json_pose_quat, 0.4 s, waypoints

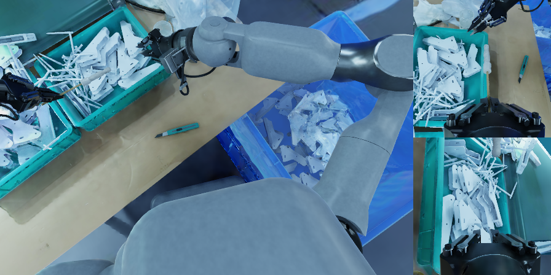R 579 61 138, 48 62 -62, 63 25 74, 15. L 443 260 222, 14 -52 -84, -89 -44 13, 4. Camera 109 -25 857, 23 -6 -97, -23 -97 0
{"right": {"position": [0.579, 0.061, 0.138], "rotation": [0.069, 0.434, 0.788, 0.431], "gripper": 0.015}, "left": {"position": [0.443, 0.260, 0.222], "rotation": [0.198, 0.824, -0.491, 0.202], "gripper": 0.004}}

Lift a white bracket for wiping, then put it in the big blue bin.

{"right": {"position": [0.630, 0.130, 0.107], "rotation": [0.144, 0.306, 0.796, 0.502]}, "left": {"position": [0.449, 0.320, 0.256], "rotation": [0.207, 0.851, -0.447, 0.182], "gripper": 0.000}}
